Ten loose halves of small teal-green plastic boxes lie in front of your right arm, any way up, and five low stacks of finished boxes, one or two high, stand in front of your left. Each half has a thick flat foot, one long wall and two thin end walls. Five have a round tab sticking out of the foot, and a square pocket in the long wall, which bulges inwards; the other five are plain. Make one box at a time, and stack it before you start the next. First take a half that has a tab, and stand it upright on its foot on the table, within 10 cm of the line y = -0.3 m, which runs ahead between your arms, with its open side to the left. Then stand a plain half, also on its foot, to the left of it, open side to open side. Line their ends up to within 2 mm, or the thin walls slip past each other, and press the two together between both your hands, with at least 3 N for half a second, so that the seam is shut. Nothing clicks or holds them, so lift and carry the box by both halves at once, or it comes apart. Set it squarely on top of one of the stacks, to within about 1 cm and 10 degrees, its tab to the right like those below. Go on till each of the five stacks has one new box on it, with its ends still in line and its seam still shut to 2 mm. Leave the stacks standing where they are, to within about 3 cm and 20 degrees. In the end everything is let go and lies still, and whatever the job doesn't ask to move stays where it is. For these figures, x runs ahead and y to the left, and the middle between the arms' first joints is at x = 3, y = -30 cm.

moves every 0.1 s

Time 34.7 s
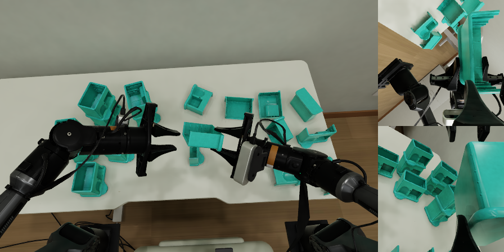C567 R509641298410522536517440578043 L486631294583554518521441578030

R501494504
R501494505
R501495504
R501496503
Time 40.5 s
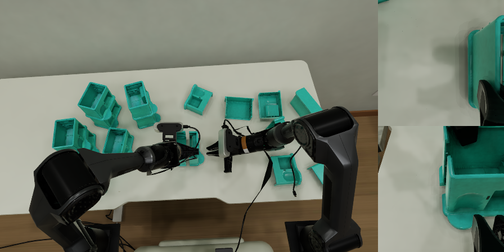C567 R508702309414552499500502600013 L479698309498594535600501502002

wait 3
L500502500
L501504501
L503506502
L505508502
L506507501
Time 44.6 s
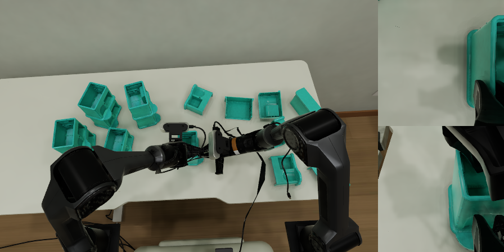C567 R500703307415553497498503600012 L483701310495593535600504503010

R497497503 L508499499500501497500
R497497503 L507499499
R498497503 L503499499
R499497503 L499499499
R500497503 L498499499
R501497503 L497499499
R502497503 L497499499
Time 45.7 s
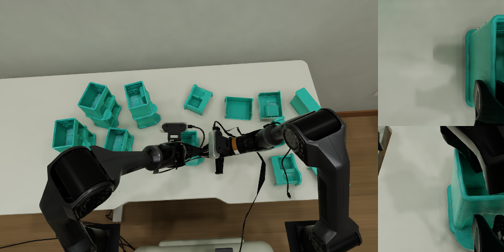C567 R501703307415553497498502600012 L483700310499594535600500503017

R513496502 L494494499500501501530
R531491501 L491480499500500502517
R548487500 L489468499
R557485497 L494470502499499503540
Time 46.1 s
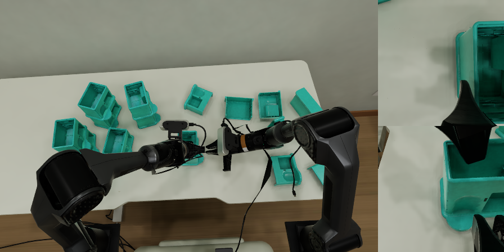C567 R509700310415552499501502600012 L485694310502593536600497501047

R557485494 L499479505498498504540
R538489492 L503490507498498504539
R520494491 L505495507497498504520
R508497491 L504500506497498505508
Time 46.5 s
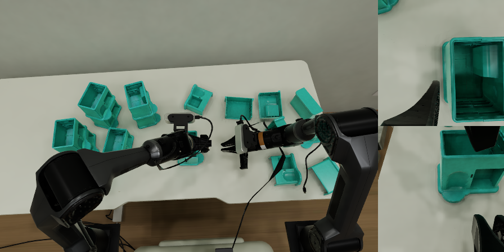C567 R520697310415552500500501600012 L491689313503594535600497501093

R505498492 L503502505496498505500
R505498492 L497503503497498505500
R505498492 L492503501498498504500
R504499494 L489503499498498504500
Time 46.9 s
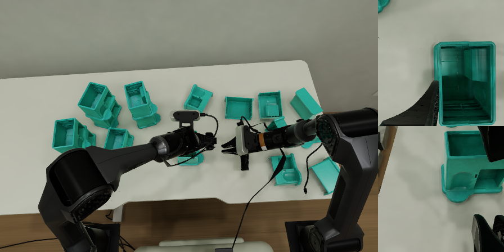C567 R521697309414552498499502600012 L494689314502594533600497501093

R503499497 L488502499498498504500
R501500499 L488502499499498504500
L488502500499498505500
L489502500499499504500
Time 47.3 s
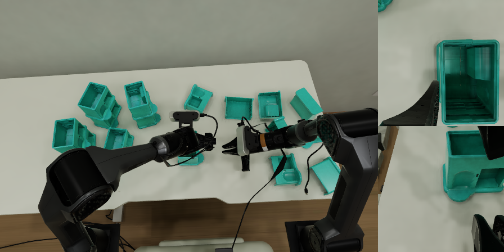C567 R521697308414552498499502600012 L493690314500595532600499502093

L492502501
L494501501
L496501501
L497501500
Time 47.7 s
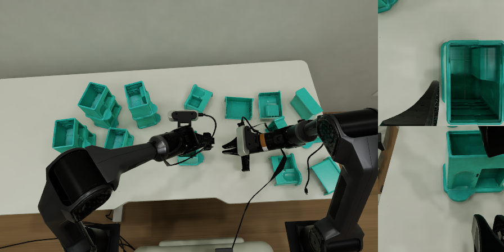C567 R521697308414552498499502600012 L491690314499595532600500503093

L498501500
hold
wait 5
L500508500501499500500
L499517500
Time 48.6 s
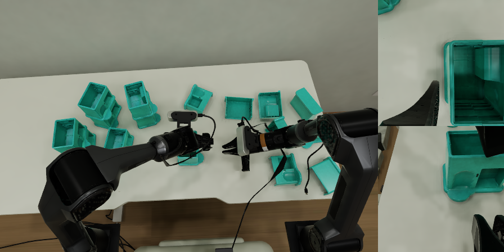C567 R521697308414552498499502600012 L490691314497595532600502502093

L500526500
L502531500
L503525501
L504518501501499497500
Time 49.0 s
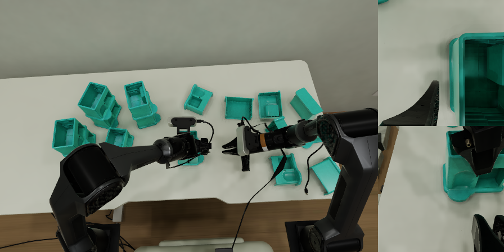C567 R521697308414552498499502600012 L489700314496594533600504503093

L504510501501499497485
L504505501501499498485
L504503501501499498485
L503502500500499498492
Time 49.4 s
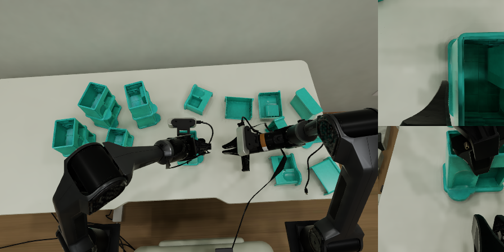C567 R521697308414552498499502600012 L489701314496594534600503503074

L504501500
L503501500
L503501500
L503501500
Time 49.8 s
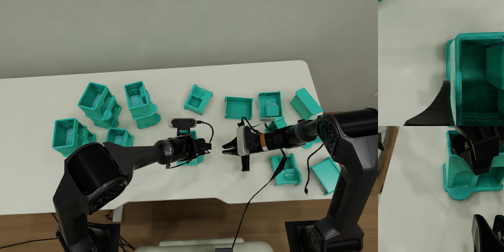C567 R521697308414552498499502600012 L489702314497594534600502503072

L502501500500499499494
L501500500500499499494
hold
hold
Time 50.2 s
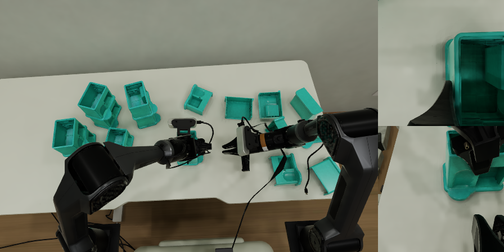C567 R521697308414552498499502600012 L490702314497594534600502503069

hold
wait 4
R507494500501507496540 L499494499500501500500
R513488501503514492540 L497489499500502500500
R530478500508527483540 L484472494498509502500
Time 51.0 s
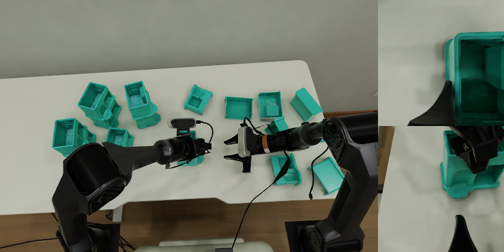C567 R523694307417556506507500600052 L489700313498594533600501503069

R544472501511537477540 L470456490497515503500
R560473499510545473540 L454447484497522503500
R569476497507548473524 L442446479497525504500
R574487495498551476508 L433454474497524503500
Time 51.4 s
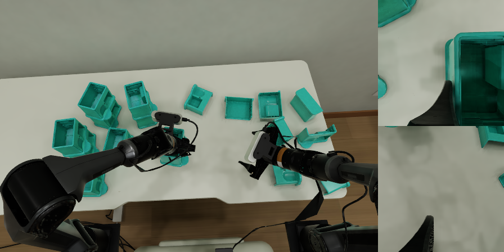C567 R541684306449572546549481585098 L475683309505595530598500482069

R576498490489552480500 L429460472498522502500
R570511486478551487500 L426471469499517501500
R562519482471550493500 L425479469500513500500
R551522484468549500500 L424489468501505500500
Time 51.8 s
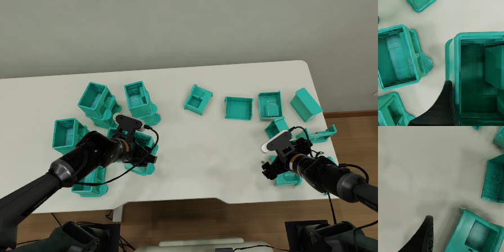C567 R564688301490589545585484551099 L450673300510595528595499468069

R544521488467549505500 L424495467502500500500
R531517491472540507500 L428501468503493501500
R519513492478530508500 L431504469503488501500
R509507495488517505500 L437506472502484501500
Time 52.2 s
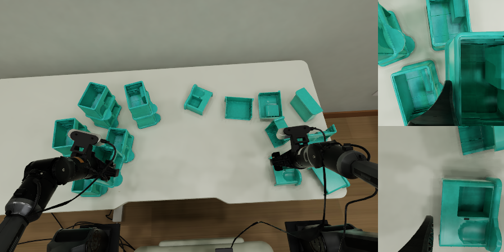C567 R574693299498598520599499512099 L425673290506594533598500482069

R503503498494508503500 L441506473501481501500
R500500500497503501500 L456505478500485501500
R500499502 L468504483500489500500
R500499502 L485502490500495500500
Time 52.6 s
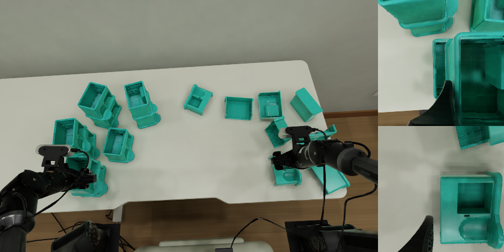C567 R574694298498599517600501509099 L409675283499594534600501502069

R500499502 L496500495
L502500497
L503500498
L503500498
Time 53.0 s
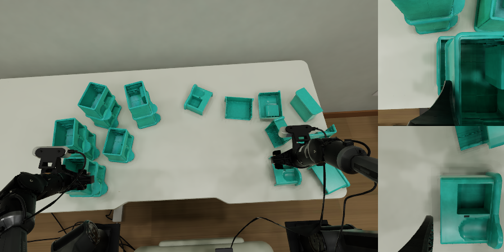C567 R574694298498599516600501508099 L408675283498594534600501503069

L503500498
L503500499
L502500499
hold
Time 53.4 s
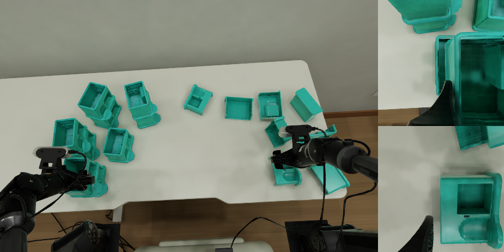C567 R574694298498599516600501508099 L409675282499594534600500502069

hold
hold
hold
L497502503
L494505506
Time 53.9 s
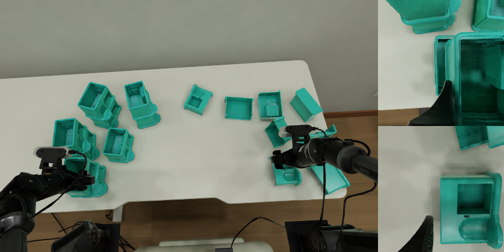C567 R574694298498599516600501508099 L409675282499594534600500501069

L488509510
L483512514
L484512513
L486512511
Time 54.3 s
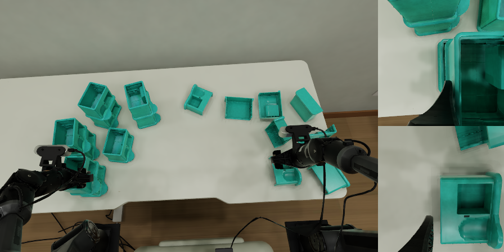C567 R574694298498599516600501508099 L406679285501594533600499501069

L490510508
L493508505
L496506502
L497504501
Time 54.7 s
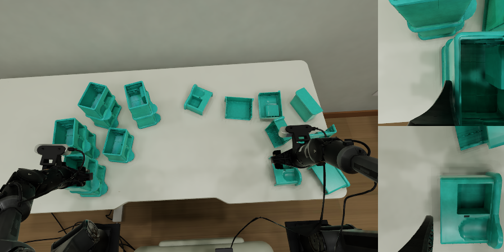C567 R574694298498599516600501508099 L404681286500594534600499501069

L497503501
L497502501
L497502500
L498502500
L498502500
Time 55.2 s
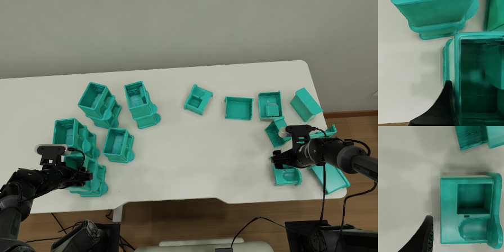C567 R574694298498599516600501508099 L404682286500594534600500501069

hold
hold
L500500500500499500511
L500500500500499500511
